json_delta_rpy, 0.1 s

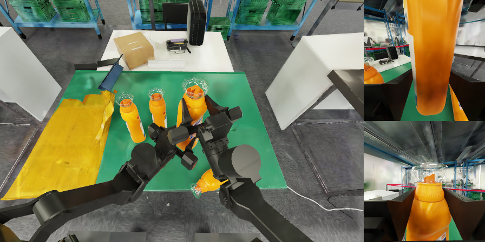R 351 -72 450, 87 39 31, 41 -91 0, 50. L 349 -62 289, 77 -64 -6, -64 -77 -2, 60. Camera 68 -34 762, 57 -2 -82, 1 -100 3

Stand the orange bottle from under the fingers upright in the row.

{"right": {"grip": 0.20}, "left": {"grip": 0.22}}
